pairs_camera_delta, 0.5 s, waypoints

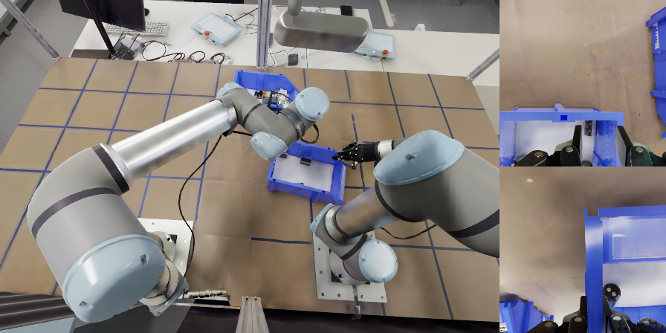R 367 -43 958, -72 9 69, -27 88 -40, 14. L 101 -100 809, -14 14 98, 20 -97 17, 34. Camera 948, 1 -41 -91

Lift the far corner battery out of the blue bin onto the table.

R: position x=-21 y=-21 z=-35 rotation rx=-5.0 ry=+9.1 rz=-3.4 grip=-14 | L: position x=+0 y=+0 z=+0 rotation rx=+0.0 ry=+0.0 rz=-0.1 grip=-1
